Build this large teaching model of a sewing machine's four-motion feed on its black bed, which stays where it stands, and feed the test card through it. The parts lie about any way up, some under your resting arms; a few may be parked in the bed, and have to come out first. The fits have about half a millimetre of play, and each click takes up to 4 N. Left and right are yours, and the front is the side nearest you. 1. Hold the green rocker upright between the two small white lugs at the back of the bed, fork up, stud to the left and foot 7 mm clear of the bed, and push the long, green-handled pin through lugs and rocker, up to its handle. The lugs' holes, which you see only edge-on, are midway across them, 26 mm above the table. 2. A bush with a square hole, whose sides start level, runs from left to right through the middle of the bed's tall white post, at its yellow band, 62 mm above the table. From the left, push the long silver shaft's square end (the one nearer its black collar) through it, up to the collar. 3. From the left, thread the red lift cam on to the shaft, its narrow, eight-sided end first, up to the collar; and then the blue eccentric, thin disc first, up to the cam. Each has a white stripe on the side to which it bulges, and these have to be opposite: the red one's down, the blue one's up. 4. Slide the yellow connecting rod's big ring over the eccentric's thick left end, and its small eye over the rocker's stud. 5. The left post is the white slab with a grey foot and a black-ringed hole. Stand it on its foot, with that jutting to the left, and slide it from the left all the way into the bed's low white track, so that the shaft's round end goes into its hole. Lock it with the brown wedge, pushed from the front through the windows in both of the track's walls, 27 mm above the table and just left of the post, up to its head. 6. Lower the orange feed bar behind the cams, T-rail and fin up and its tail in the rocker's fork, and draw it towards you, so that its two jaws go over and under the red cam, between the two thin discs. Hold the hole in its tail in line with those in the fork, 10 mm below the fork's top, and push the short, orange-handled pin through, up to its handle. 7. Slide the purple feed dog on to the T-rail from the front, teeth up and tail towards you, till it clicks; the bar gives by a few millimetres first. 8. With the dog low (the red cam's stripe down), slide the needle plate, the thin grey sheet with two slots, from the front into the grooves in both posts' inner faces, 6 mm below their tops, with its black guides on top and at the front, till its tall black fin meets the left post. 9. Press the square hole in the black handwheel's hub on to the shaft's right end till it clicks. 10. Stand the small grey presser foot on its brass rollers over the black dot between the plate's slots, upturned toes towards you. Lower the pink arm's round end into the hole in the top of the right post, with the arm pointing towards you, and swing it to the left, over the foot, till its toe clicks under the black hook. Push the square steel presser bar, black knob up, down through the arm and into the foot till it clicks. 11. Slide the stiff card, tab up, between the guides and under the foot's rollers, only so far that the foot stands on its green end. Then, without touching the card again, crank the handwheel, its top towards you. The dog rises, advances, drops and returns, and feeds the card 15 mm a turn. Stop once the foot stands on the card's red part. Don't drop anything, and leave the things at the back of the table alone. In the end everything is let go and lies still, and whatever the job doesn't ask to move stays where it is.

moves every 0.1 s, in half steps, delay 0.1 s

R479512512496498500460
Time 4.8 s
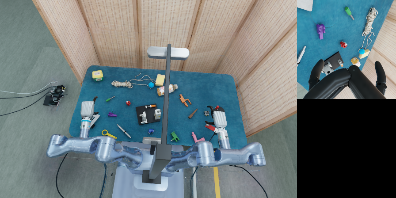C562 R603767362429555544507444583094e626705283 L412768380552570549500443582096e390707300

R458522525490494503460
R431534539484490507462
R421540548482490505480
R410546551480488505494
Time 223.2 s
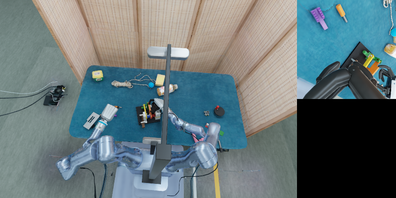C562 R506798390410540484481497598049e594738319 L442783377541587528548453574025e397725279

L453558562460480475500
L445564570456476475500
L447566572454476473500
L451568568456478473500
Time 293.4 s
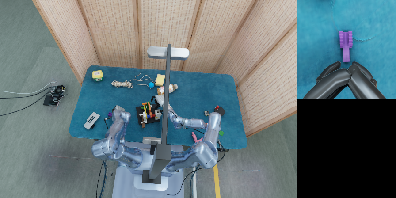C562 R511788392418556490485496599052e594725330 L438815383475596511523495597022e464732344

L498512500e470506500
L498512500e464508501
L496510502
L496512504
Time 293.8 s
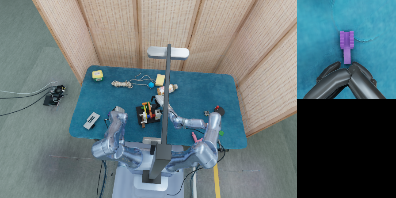C562 R511788392418556490485496599052e594725330 L437817383475596511524495597022e460734343

L498514502
L500512500e476508498
L498512500e470508496
L496512502
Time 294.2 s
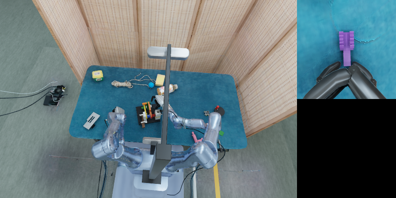C562 R511788392418556490485496599052e594725330 L437820383474596511524495597022e457735342

L496512502
L500512500
L498510500e480506496
L500508500e474506496
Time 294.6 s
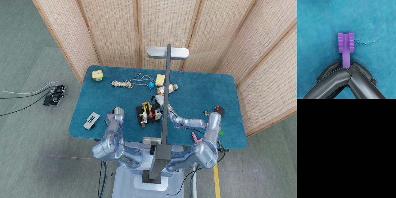C562 R511788392418556490485496599052e594725330 L436822383474596511524495597022e455736342

hold
L500500502502500498475
L498500500500500500475
L498500500500500500490
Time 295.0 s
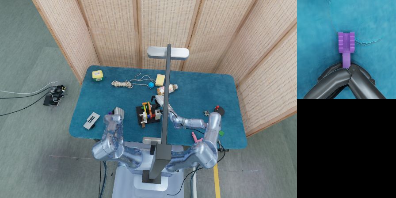C562 R511788392418556490485496599052e595725329 L436822383475596511524495597013e452736342

L500500500500500500490
L498500500500500500490
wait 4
R526496494504502500500 L502474502
R551490488508506499500 L504450502
R585486484512510499500 L531424516498510500490
R597482479514510499500 L554416522494518500490
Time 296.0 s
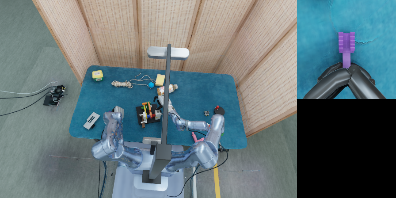C562 R517786390418556494487492599052e599725325 L437816383475596511525496597013e452731345

R611484478514512495500 L577416534494526500490e517410545
R612482475514510495500 L589424537492530501490e519406537
R616482473516510497500 L601430533492532499490
R616484471516508495500 L604434524492534501490
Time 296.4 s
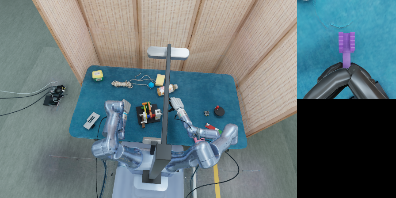C562 R539781385419558506494481598052e613723310 L453800390476597510543501590013e457714353

R610488470516506495500e546464416 L609444506492538501490
R606488472516506493500e534462425 L612448494494542498490
R594494473513504491500 L610460472494544498490
R582494476512502493500 L607466460496544498490
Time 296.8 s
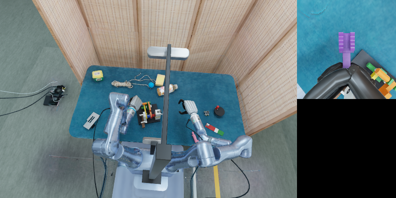C562 R561778380420558517499470595053e622717293 L475789390479597511566505575013e466698355

R565498481508502493500 L604478442498542498490e527484492
R553498484506502494500 L601484434500542496490e527500492
R535498489 L598498422500542494490
R527500492504502498500 L594506417502544496490
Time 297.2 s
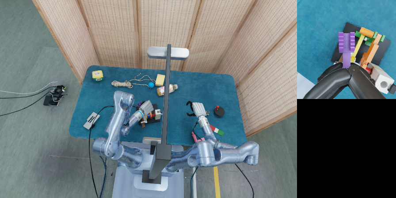C562 R574776376422559522500465594053e624713285 L498784377486598517588504548013e474697352

R514500495 L576526412506542498490
R506504498 L563540411508540495490
L536558421508530495490
L515566437512522497490e482606477
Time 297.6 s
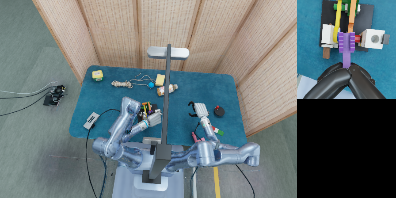C562 R576776376423559523500464593053e625712284 L510790362493597524597501525013e479708349

L503562464510516497490e463582487
L501552482504510496490
L498530504504506498490
L499518510e469504510
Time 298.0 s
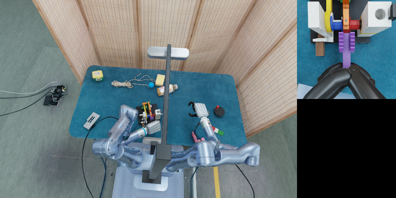C562 R576776376423559523500464593053e625712284 L511801357497595531599498515013e475723346

L501506510e473498512
L500500504
hold
hold
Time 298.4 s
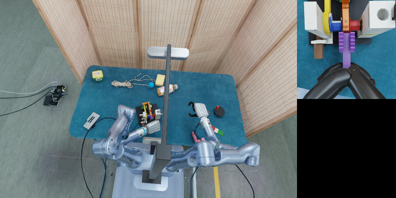C562 R576777376423559523500464593053e625712284 L511803358498595531599497515013e472723347

hold
L500498504
L499498512500498500490
L499500514
L499500512e479494510
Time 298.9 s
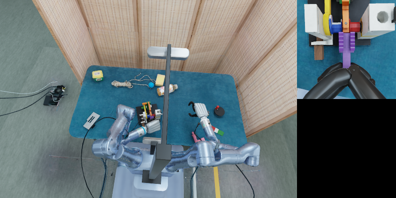C562 R576777376423559523500464593053e625712284 L511802359498595531599497515013e471723347

L499500510e475494510
L500500506
L500500504
L500500504
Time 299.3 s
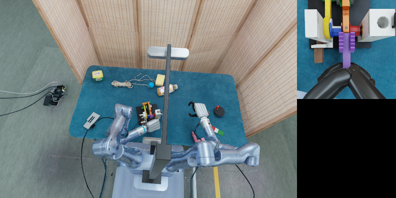C562 R576777376423559523500464593053e625712284 L510802361498595531599497515013e468722349

L500500506
L500500506e481496507
L500500504e479496508
L498498504
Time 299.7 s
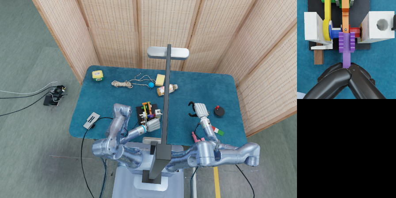C562 R576777376423559523500464593053e625712284 L510802362498595531599497515013e466722349

L498500506
L500500506
L500500504
L499500508
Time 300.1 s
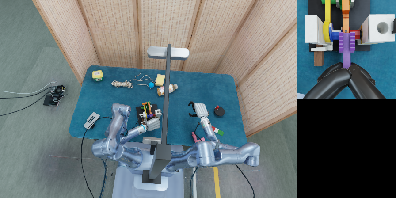C562 R576777376423559523500464593053e625712284 L510802363498595531599497516013e465721350

L499498512e483492507
L497500514e481492507
L499500512
L497500512
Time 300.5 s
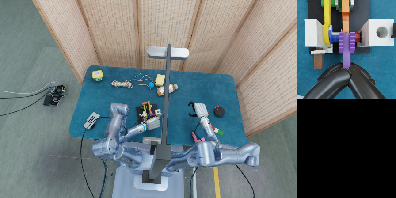C562 R576777376423559523500464593053e625712284 L510802365498595531599497515013e462720351

L497500510
L499500508
L498500506
L500500504
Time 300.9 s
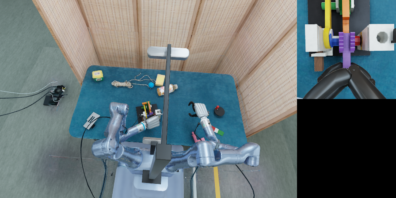C562 R576777376423559523500464593053e625712284 L510802366498595531599497516013e462719351

hold
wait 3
L498500506
L497500508
L497500508
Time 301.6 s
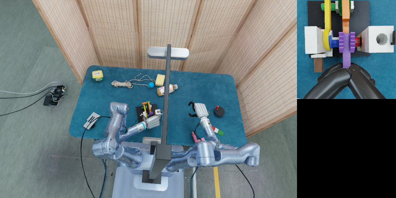C562 R576777376423559523500464593053e625712284 L510802367498595531599497516013e462719351

L498500506
L498500506
L498500504
L500500504
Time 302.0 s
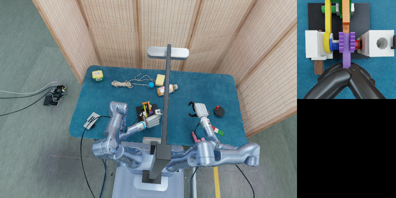C562 R576777376423559523500464593053e625712284 L509802368498595531599497516013e462718351

L500500504
L498500504
L498500506
L498500506
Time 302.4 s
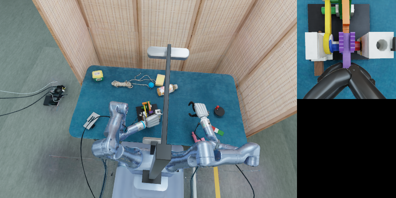C562 R576777376423559523500464593053e625712284 L509802369498595531599497516013e462718352

L498500506
L498500504
L498500504
L498500504
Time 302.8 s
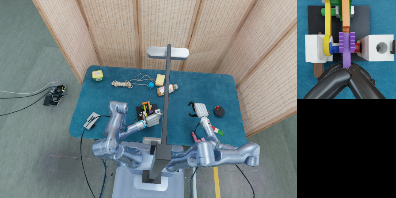C562 R576777376423559523500464593053e625712284 L509802370498595531599497516013e461717352

L498500506
L498500506e490496503
L498500504e490498503
L498500504
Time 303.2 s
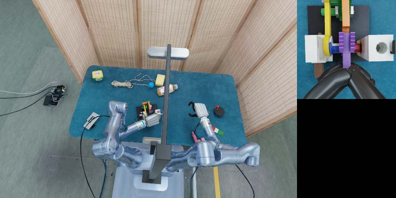C562 R576777376423559523500464593053e625712284 L509802370498595530599497515013e461717352

L498500506
L498500506
L498500504
L498500504
L498500504
L498500506
L499498508
L497498508
L497500510
L497498510
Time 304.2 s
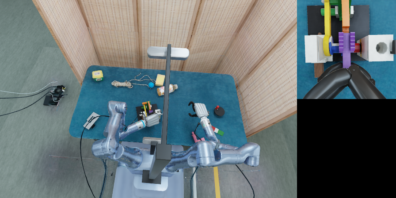C562 R576777376423559523500464593053e625712284 L509802370498595530599497515013e460717352

L497498510
L497500510
L497498510
L497498510
L497500508
L497498510
L497498510
L497498510502498500515
L497498510502498500515
L497498510502498500510
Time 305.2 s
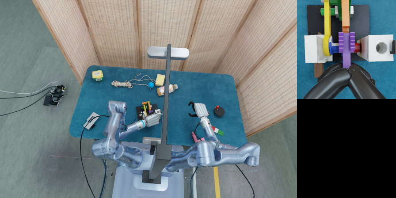C562 R576777376423559523500464593053e625712284 L509802371499595530599497515016e460717352

L498502502
hold
hold
hold
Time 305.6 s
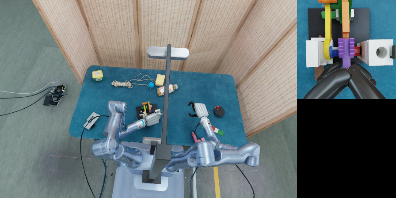C562 R576777376423559523500464593053e625712284 L509802372498595531599497516019e460717352

L500494496
L500488494
L501474492
L501466492
L501460490
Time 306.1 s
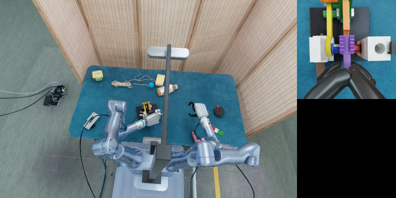C562 R576777376423559523500464593053e625712284 L509798370498595531599497516019e460715353

L501460490
L501470492
L502480496
L500492498
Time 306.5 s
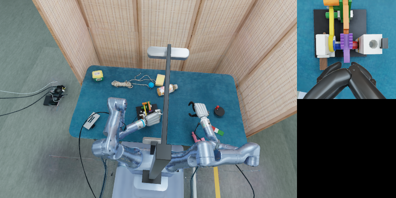C562 R576777376423559523500464593053e625712284 L509792368498595530599497516019e461710354

L500496502
hold
hold
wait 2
L472496500498498502525
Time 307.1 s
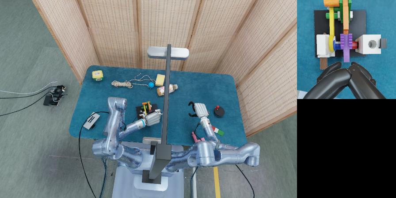C562 R576777376423559523500464593053e625712284 L509791368498595531599497516019e460709354

L444492500498494502525
L414486500496492502513
L398482500496492502505
L386480503496490502500
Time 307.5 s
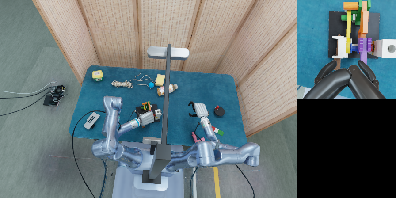C562 R576777376423559523500464593053e625712284 L496789368495596528598499520041e453708355

L382482501496488502500
L380488499498486502500
L381492495498484502500
L383500491500480502500e408504473
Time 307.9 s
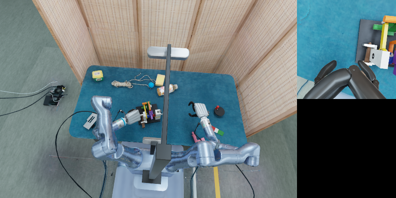C562 R576777376423559523500464593053e625712284 L468787368490596525595502531041e436706353

L381508489502478504500e403510463
L383518485504474504500
L384522483506472504500
L388530476508470503500
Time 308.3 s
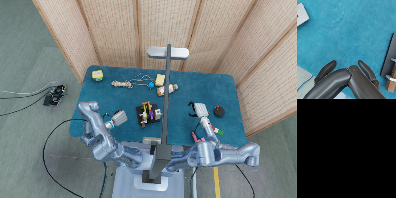C562 R576777376423559523500464593053e625712284 L446789366484595525589503546041e421709346

L390536474508468503500e422538426
L390538474508466503500e426534417
L390536476510466505500
L394540476510466505500
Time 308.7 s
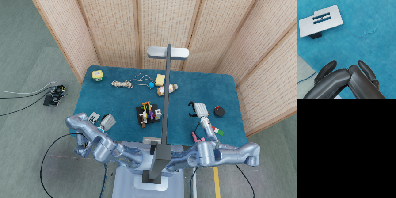C562 R576777376423559523500464593053e625712284 L423796361475593526575502566041e407717332

L398542478508468503500
L413544485506474504500e479534431
L427546489506480504500e487534437
L451546494504488502500
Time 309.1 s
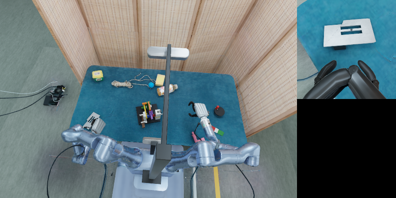C562 R576777376423559523500464593053e625712284 L401806358467591525559499581041e402726317

L468544498502492502500
L484534503
L494526502
L498514502
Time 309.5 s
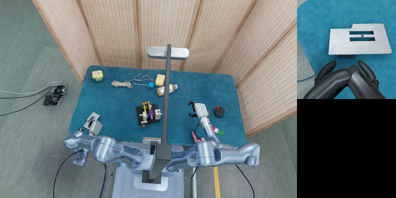C562 R576777376423559523500464593053e625712284 L397813358465590525556498583041e403731312

L500506498
hold
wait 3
L498504502
L496510504
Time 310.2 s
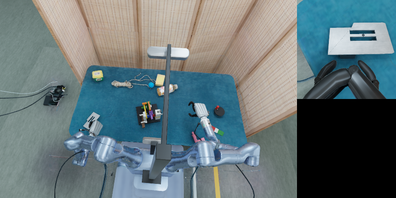C562 R576777376423559523500464593053e625712284 L397814358465590525556498583041e403733311

L496510502
L496510502
L496512502
L496512502
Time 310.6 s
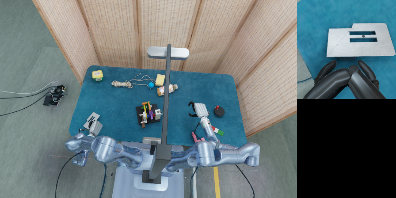C562 R576777376423559523500464593053e625712284 L396816359465590525556498583041e404734310

L496512502
L494512502
L496512502
L496512502
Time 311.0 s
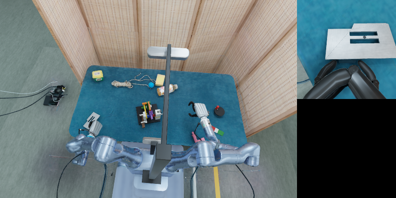C562 R576777376423559523500464593053e625712284 L395818359465590525556498583041e405736308

L496514502
L496512502
L496510502
L496510502
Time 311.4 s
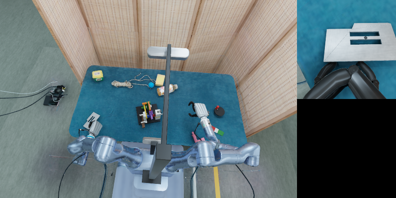C562 R576777376423559523500464593053e625712284 L394820360465590525556498583041e407738307

L498508500
L500504500
L500502500500500500460
L500502500500500500460
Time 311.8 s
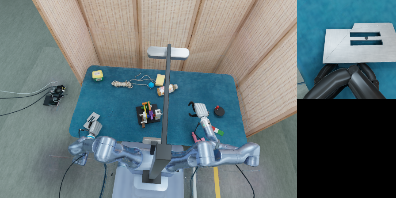C562 R576777376423559523500464593053e625712284 L394821360465590525556498583037e407739306

L500502500500500500470
L500500500500500500470
L500500500500500500470
L500502498
hold
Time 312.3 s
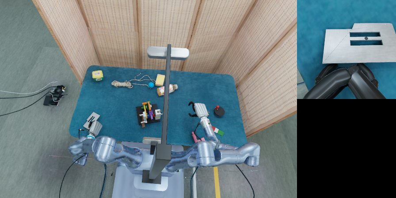C562 R576777376423559523500464593053e625712284 L394821360465590525556498583033e407739306

hold
hold
hold
L502476500498498500490
L504450500
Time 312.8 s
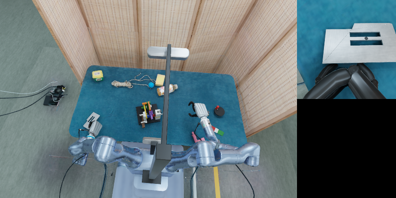C562 R576777376423559523500464593053e625713284 L394821360465590525556499583033e407738307

R485492493511496487462 L527424512496486506490
R485492493511496487462 L529444512495486508490
R475490488515496489487 L551440514490480505490
R462482481532494472500 L567426517483464519490
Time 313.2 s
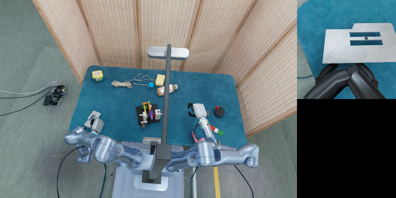C562 R573775375428564527494456590017e623717282 L400809360456589515546509588033e405727321

R444476474541492463500 L598420525481456517490
R440472472545492460500 L606430520479452516490
R440472470547490460500 L608434518479452518490
R438472471547488460500 L611436516477452518490e619544557
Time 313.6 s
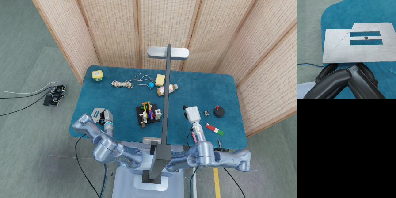C562 R563771370445572542475437574017e618727278 L417795364442581489517525595033e415724335

R436470471547490458500 L611436516477450520490e638534552
R436470471547490458500 L609440514479450512490
R438472471545488458500 L611442512480452505490
R438472471545488458500 L609442514484456497490
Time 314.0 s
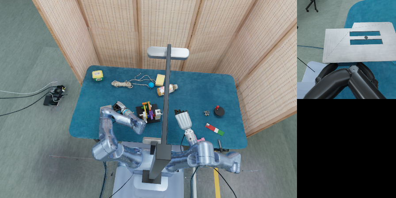C562 R551765364464569563448429548017e612737278 L440782368443569456481541589033e442727347

R436470471547488458500 L611442514485458489490
R436470471547488458500 L611448512490460477490e594424517
R436472473547488458500 L615452513495460466490e577416512
R436472473547488456500 L612450518501462456490
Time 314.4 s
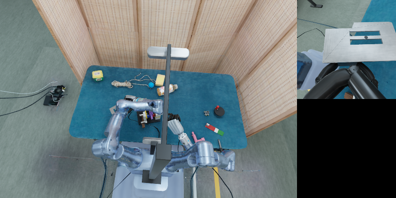C562 R538759358479552583423439520017e608742281 L463772371467570436462552576033e465714352

R438472475545490456500 L611454516506464449490
R440474478543490459500 L609458514508464445490
R440474478543488459500 L609460514508466443490
R447478486539490463500 L603458514508468445490e484456507
